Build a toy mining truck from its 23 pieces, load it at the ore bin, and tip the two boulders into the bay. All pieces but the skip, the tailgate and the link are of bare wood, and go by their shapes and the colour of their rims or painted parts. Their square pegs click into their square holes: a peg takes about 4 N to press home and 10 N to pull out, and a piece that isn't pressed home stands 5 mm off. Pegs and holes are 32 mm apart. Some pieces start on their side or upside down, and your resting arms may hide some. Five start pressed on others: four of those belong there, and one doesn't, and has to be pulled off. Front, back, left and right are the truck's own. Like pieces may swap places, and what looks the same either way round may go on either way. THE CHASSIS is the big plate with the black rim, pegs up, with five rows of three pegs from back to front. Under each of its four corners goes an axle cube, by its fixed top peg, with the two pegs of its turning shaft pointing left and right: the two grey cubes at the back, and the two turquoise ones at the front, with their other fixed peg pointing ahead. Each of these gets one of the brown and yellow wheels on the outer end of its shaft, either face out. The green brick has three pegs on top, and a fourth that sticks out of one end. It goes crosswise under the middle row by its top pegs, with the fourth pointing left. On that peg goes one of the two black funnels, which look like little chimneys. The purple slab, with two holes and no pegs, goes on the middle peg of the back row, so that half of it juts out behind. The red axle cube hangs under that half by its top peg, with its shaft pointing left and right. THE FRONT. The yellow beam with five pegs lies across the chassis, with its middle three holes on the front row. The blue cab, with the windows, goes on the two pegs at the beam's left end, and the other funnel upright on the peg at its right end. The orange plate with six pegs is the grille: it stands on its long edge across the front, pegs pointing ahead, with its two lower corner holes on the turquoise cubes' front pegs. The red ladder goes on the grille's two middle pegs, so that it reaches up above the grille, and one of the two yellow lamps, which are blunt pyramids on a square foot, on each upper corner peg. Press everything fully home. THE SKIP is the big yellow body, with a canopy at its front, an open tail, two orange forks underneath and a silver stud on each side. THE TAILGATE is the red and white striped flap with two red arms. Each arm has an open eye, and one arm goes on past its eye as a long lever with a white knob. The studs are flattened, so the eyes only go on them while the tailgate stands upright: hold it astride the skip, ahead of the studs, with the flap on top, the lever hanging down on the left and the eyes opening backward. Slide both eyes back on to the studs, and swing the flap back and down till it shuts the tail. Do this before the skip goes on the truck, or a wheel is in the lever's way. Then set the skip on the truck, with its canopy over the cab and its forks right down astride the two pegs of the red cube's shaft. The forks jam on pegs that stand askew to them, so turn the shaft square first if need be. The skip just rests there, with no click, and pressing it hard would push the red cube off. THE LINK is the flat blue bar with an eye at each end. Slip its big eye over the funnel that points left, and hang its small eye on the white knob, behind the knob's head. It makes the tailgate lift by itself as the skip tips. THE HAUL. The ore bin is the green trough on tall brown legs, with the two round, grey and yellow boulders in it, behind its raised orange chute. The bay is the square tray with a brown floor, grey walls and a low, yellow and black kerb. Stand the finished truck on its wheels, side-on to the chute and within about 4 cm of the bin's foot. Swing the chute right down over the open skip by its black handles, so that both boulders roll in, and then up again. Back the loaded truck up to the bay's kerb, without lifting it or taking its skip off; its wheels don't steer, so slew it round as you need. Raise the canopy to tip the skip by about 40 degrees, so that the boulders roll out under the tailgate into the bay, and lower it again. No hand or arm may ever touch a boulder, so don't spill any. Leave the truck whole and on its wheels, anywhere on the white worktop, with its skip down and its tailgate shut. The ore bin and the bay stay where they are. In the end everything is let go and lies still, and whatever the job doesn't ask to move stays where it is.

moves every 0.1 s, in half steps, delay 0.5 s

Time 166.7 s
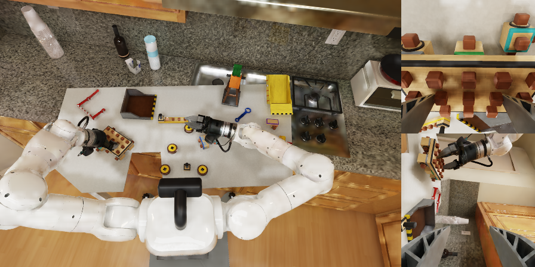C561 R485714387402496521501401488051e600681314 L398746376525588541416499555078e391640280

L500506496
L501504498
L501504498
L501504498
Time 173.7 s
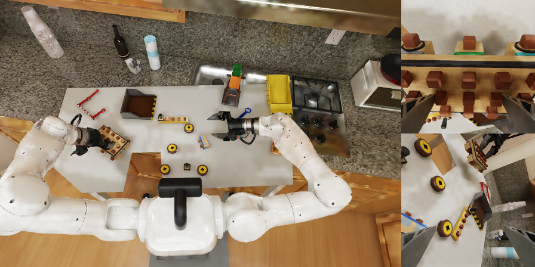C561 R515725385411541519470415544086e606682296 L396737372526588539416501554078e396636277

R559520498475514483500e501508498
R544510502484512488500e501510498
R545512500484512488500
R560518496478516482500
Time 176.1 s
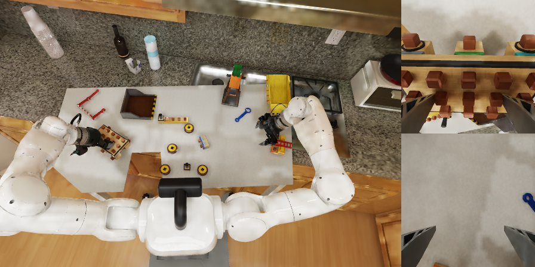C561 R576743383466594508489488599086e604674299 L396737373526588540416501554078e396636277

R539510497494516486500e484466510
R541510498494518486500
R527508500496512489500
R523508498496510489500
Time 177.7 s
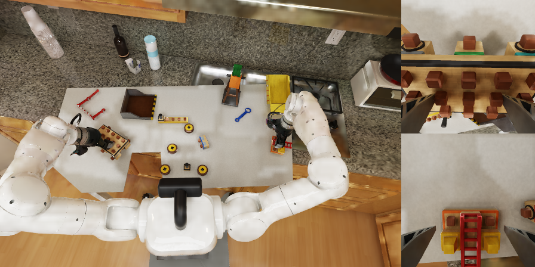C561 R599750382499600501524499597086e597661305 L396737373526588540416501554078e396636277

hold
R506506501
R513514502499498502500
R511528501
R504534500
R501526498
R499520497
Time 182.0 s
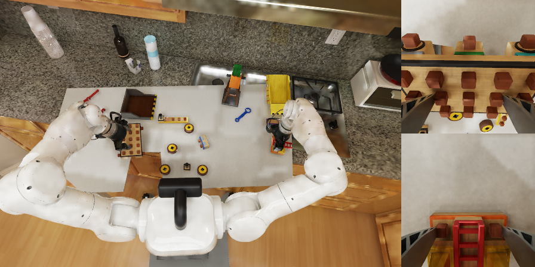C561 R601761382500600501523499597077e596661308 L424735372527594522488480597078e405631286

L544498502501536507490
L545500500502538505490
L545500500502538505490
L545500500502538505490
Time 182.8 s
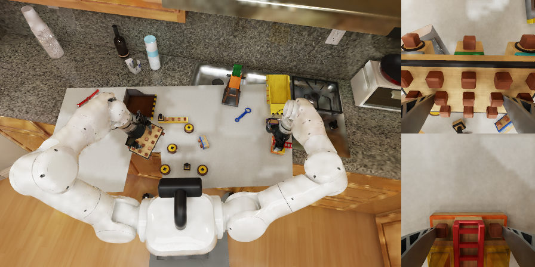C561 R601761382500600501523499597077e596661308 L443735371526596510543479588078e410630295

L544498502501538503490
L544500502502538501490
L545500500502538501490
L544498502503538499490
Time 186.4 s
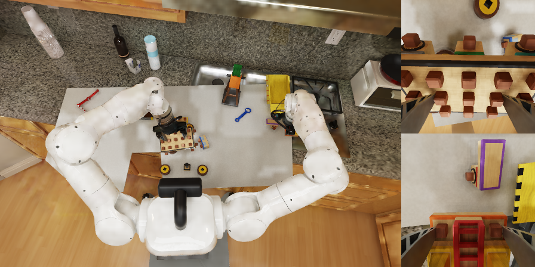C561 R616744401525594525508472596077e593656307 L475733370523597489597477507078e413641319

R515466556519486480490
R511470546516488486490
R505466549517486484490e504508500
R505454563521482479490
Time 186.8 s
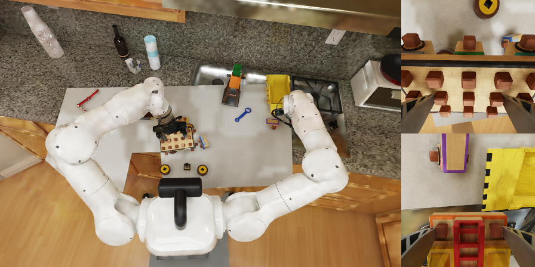C561 R621740412534586538496461592077e592655308 L475733370523597489597477507078e413641319

R494446571524480478490
R489442568524478478490
R479440565524476478490
R476440562526478479490
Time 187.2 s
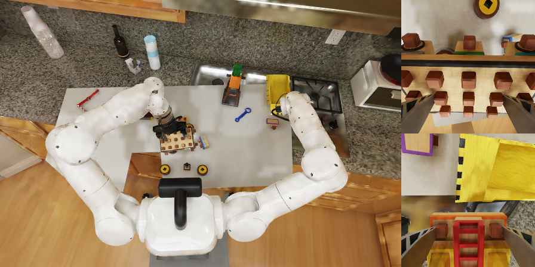C561 R624734421540576551482452586077e592655309 L475733370523597489597477507078e413641319

R470442557523478480490
R462440555523476480490
R455436551525474481490e504508500
R448438546523474480490e506510501
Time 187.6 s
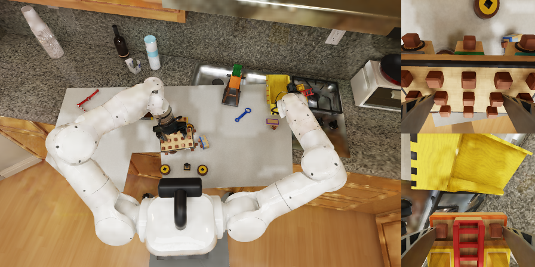C561 R623724435541560569462443572077e592657309 L475733370523597489597477507078e413641319

R443442539522474482490
R438440534522474482490
R435442528522472482490
R430444524522472482490
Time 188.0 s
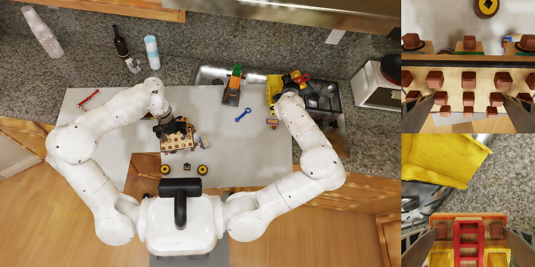C561 R616713447534541585442439553077e592657310 L475733370523597489597477507078e413641319

R434452516520476483490
R437458511519476485490
R450466507514482489490
R450470502512482490490
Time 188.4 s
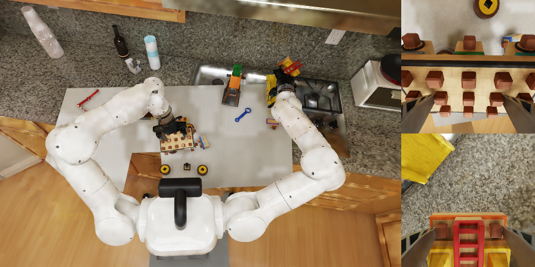C561 R604702454521523595425441530077e593658310 L475733370523597489597477507078e413641319

R439466501515478487490
R449468499514482489490
R449474495512482488490
R437470491515478487490
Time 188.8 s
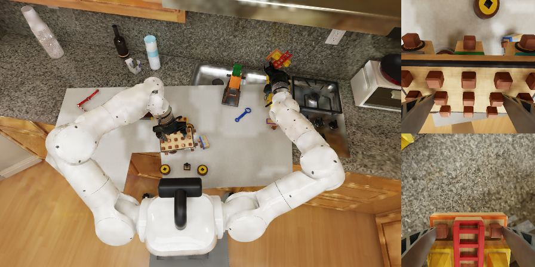C561 R592694457506509599416447510077e593659311 L475733370523597489597477507078e413641319

R445474493512482490490e504510500
R445480489512482490490
R435474482514478489490
R444480483512482490490
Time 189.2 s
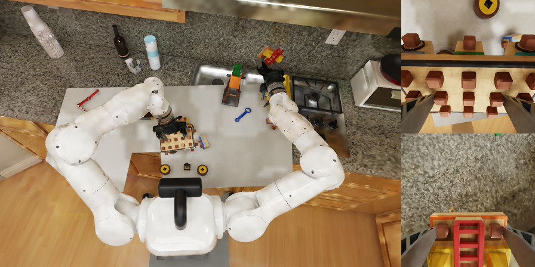C561 R579688457491499600411454491077e593659311 L475733370523597489597477507078e413641319

R446482482512482488490
R436484475513478487490
R443486476512480490490
R446490473512480490490
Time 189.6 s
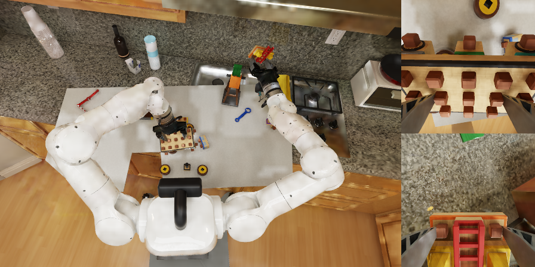C561 R567684455475492597411463474077e594661311 L475733370523597489597477507078e413641319

R442492469512478488490
R445492471511480487490
R447496467511480487490
R443498461511478487490e505508498
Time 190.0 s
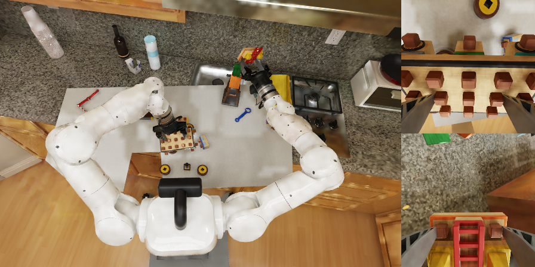C561 R555682450460487591413473458077e594661311 L475733370523597489597477507078e413641319

R449500464510480489490e505508498
R452502461510480489490
R448504456512478488490
R453506459510480489490
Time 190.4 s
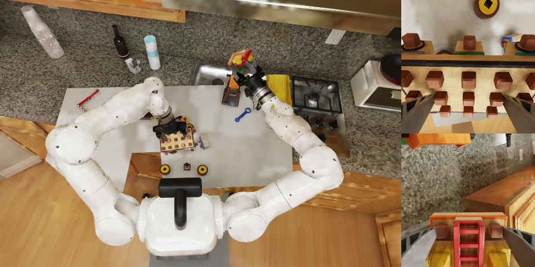C561 R543682444446485583419483444077e594661312 L475733370523597489597477507078e413641319

R457512456508480488490
R455512451511478487490
R458510455511480487490
R460516454508480488490
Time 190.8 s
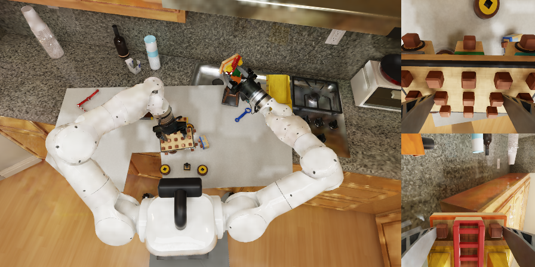C561 R532683435432485572428494431077e594662312 L475733370523597489597477507078e413641319

R461522447509478487490
R467522450509480487490
R468526451508480488490e507512499
R470528447508478488490e508516497
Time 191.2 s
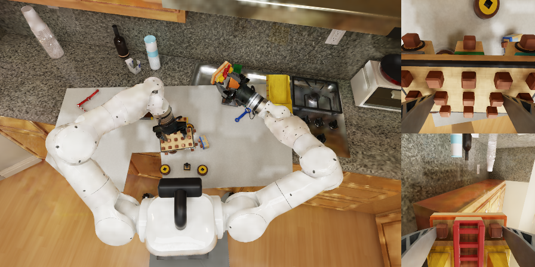C561 R523687425421487559440505420077e594663312 L475733370523597489597477507078e413641319

R472526448508480488490
R476526448509480487490
R478530445509478487490
R481532448509480487490
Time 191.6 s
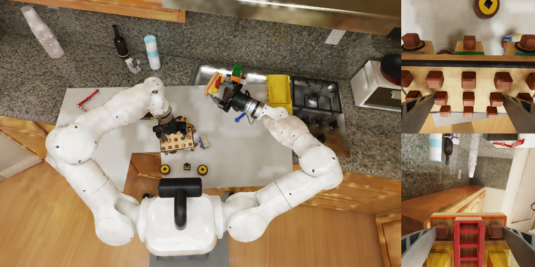C561 R515692414411492546454514412077e594663313 L475733370523597489597477507078e413641319

R485538448506480487490e510518498
R488542447506480487490e513522497
R490540448506480487490
R493518470506488492490
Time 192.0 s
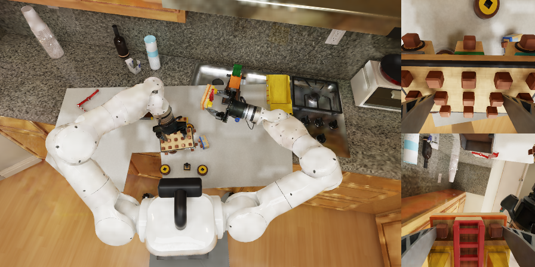C561 R510699402405499531470522407077e595665312 L475733370523597489597477507078e413641319

R496524471504488491490
R499538462505484489490e509520500
R500546455506482487490e512526499
R499526475504490493490
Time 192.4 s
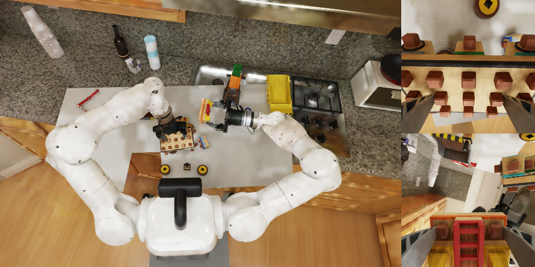C561 R507709391402508516487528405077e596667312 L475733370523597489597477507078e413641319

R499520484504492496490
R502524483504492496490
R503528486503494495490e507520499
R502520492503496495490e510524498
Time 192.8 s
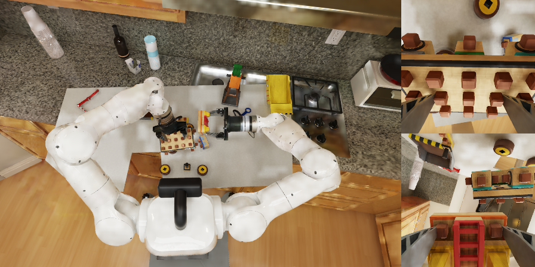C561 R506717382401515505500531405077e597669313 L475733370523597489597477507078e413641319

R501514494504496497490
R499508497
R501508498501498498490
R501508498501498498490
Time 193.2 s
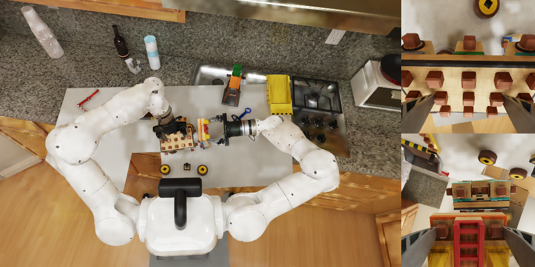C561 R506723376402519498508533406077e597671313 L475733370523597489597477507078e413641319

R501510498504498497490e506518496
R503510499504498497490e509522495
hold
R500496504
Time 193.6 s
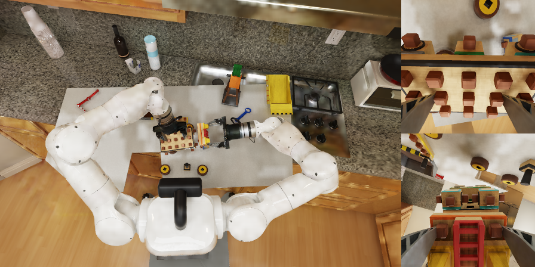C561 R506726374402521495512533406077e599674313 L475733370523597489597477507078e413641319

R501496507
R499496506
R499496506
R499494506
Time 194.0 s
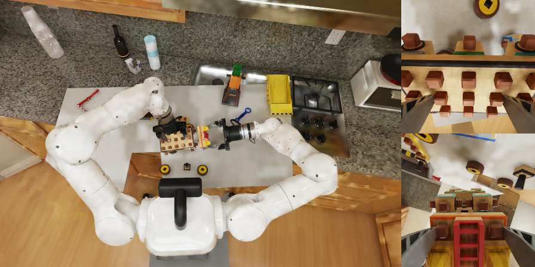C561 R507729373403523494514533407077e599676312 L475733370523597489597477507078e413641319

R500496504
R500498504
hold
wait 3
R496506504
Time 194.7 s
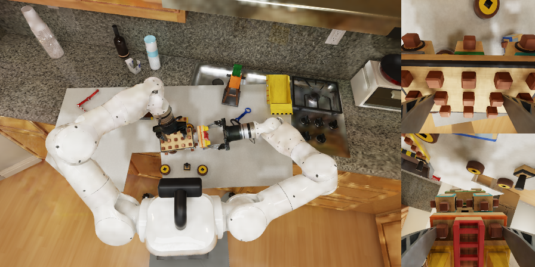C561 R507729373403523494514534407077e599677312 L475733370523597489597477507078e413641319

R492510507
R492512507500498500490
R494512508
R494512508503498499490e501518507
R495512506e503520504
R495508506
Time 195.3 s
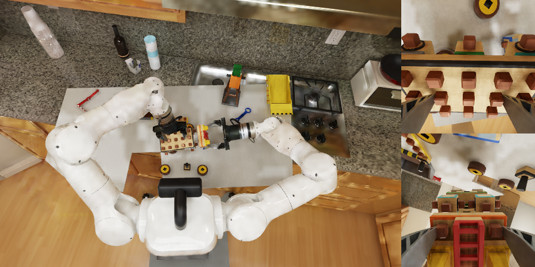C561 R506729374403523494514534407077e599676313 L475733370523597489597477507078e413641319

R498504504
hold
hold
hold
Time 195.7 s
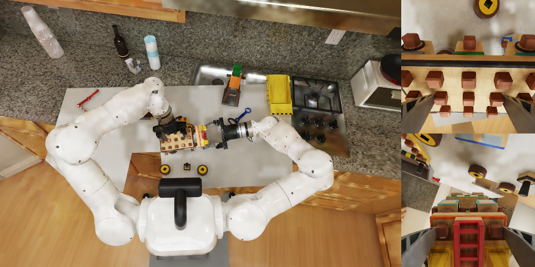C561 R505731375403524493516535408077e598677316 L475733370523597489597477507078e413641319

hold
R501502498
R502504496
R502504496
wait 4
R499504497
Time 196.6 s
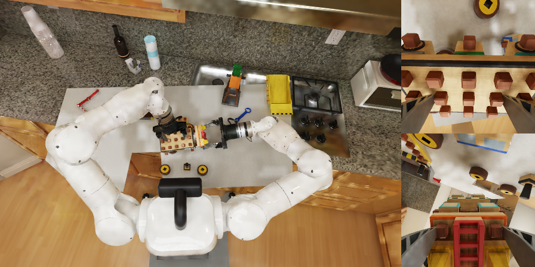C561 R504732376403524493515536408077e598679317 L475733370523597489597477507078e413641319

R498502499
R496502498
Re505514494
Re507516495
R498498499
R496498498
hold
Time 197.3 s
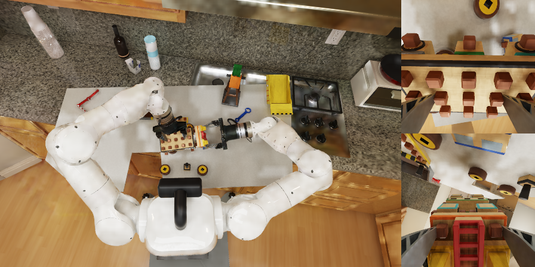C561 R504733376403524493515535408077e598679316 L475733370523597489597477507078e413641319

R499500502
R498498504
R497498501
Re505512494
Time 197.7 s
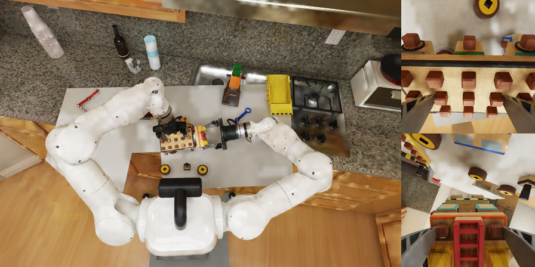C561 R504733375403524493515535408077e599681316 L475733370523597489597477507078e413641319

R496498498e506514492
R498502495
R498502495
R496504500
R489504504
R492502503
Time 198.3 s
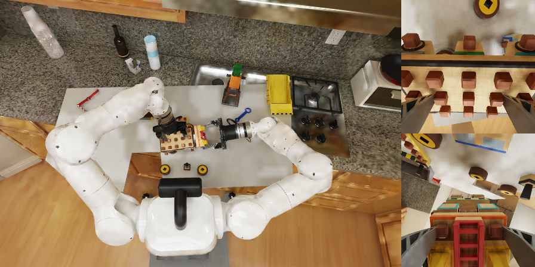C561 R503733376403524493515535408077e599682315 L475733370523597489597477507078e413641319

hold
L504500500
L504500500
L504500500
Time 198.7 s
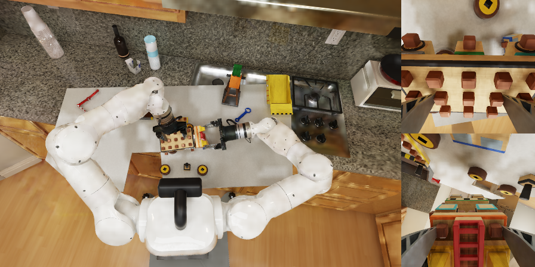C561 R503733375403524493515535408077e599683315 L475733370523597489597477507078e413641319

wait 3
R508496502
R514494503
R513496504
R507498504
R502500501 L494502499
R500500500 L493502501
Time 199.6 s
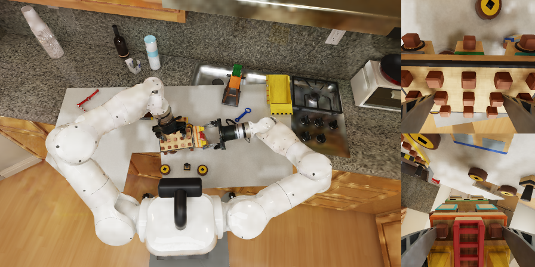C561 R503734376403524493515535408077e599683316 L474733370523597489597478508078e413641319

L495502502
R500500500e505512494 L496502500
R499500497e506512492
R499502497
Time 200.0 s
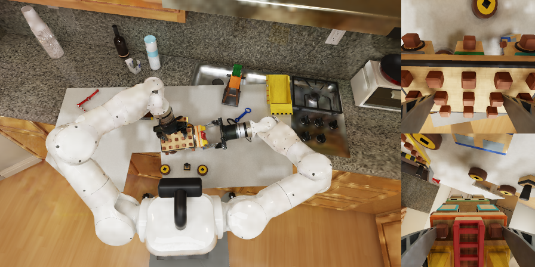C561 R504733376403524493516535408077e599683315 L475733370524596489597477507078e413641319

R500504500
R500502500
R499500502
R500498500
R498500499
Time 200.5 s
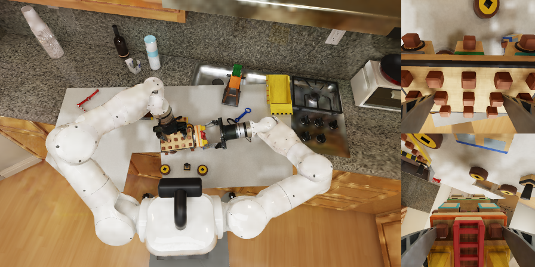C561 R504733376403524493515536408077e600684315 L475733370524597489597477507078e413641319

hold
R500500500
R496502500
R491502505
R494502504
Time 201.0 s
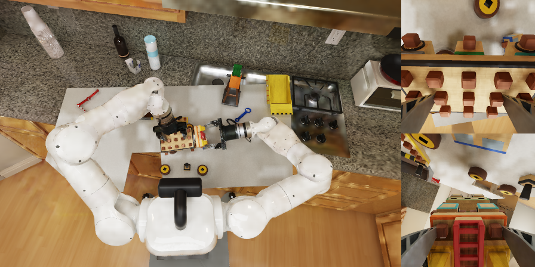C561 R503733375403524493516535408077e600684315 L475733370523597489597477507078e413641319

Re503510499
Re504510496 L504498500
L504498500
L504498500
